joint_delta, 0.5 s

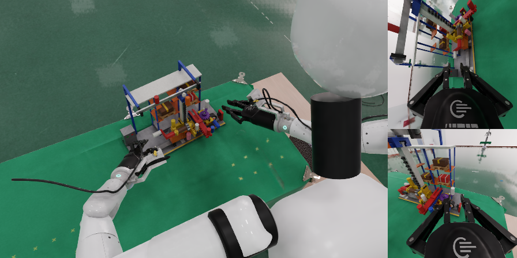R joints 49 -51 -71 75 -88 22 49, 574 -119 159, 85 40 -34, 42 -91 0, 30. L joints -41 36 34 -71 57 31 51, 522 234 172, 67 -50 -55, -66 -8 -75, 31. Camera -133 351 1196, 52 -24 -82, -42 -91 0

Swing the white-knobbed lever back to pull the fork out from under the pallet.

R500500500500500500500501 L503496497497496500500500
